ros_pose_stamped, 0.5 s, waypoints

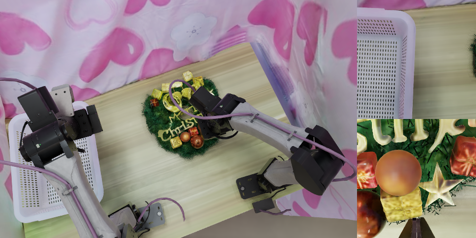R 207 -97 94, 6 5 -100, 6 -100 -5, 0. L 279 274 313, 45 -1 -89, 0 -100 1, 90. Camera -6 73 1054, 28 -7 -96, -28 -96 -1
right_pose: {position: {x: 0.2067, y: -0.0966, z: 0.0941}, orientation: {x: -0.999, y: -0.027, z: -0.029, w: 0.025}}
right_gripper: {position: 0.0000}
left_pose: {position: {x: 0.2789, y: 0.2742, z: 0.3128}, orientation: {x: 0.973, y: 0.003, z: 0.232, w: 0.004}}
left_gripper: {position: 0.0896}

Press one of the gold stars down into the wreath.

right_pose: {position: {x: 0.2166, y: -0.1147, z: 0.0787}, orientation: {x: -0.999, y: -0.034, z: -0.024, w: 0.019}}
